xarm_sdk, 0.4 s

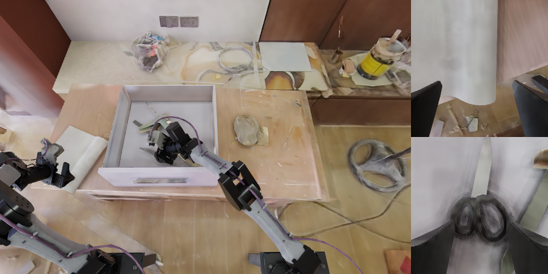R 440 186 56, 11 78 -62, 99 -15 -1, 61. L 335 583 102, 53 -24 -81, -39 -92 1, 86. Camera 63 0 977, 45 -1 -89, 0 -100 1
right.set_servo_cartesian([439.9, 185.5, 55.6, -179.0, -52.0, 80.3])
right.set_gripper_position(597)
left.set_servo_cartesian([335.2, 583.4, 101.8, 179.0, -35.7, -22.6])
left.set_gripper_position(844)

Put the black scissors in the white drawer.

right.set_servo_cartesian([439.1, 183.2, 54.2, -178.5, -51.7, 79.6])
right.set_gripper_position(561)
left.set_servo_cartesian([335.3, 583.4, 102.0, 179.2, -35.7, -22.7])
left.set_gripper_position(846)
